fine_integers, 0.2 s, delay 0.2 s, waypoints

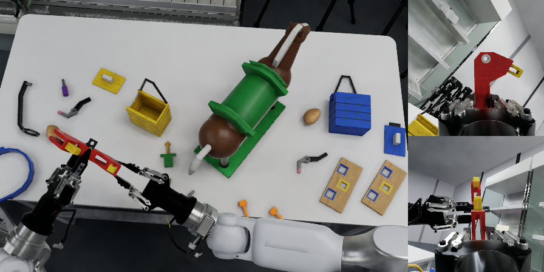R 419 161 237, 42 86 29, 84 -49 24, 25. L 444 218 276, 83 -50 24, -52 -54 66, 26. Camera 184 -41 1081, 35 1 -94, 4 -100 0
41887,16056,23748,-12066,-9769,-19043,2542,44406,21755,27563,14959,1512,15421,2605

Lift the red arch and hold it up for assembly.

41938,16103,23636,-12068,-9770,-19045,4542,44465,21928,27519,14925,1585,15416,0
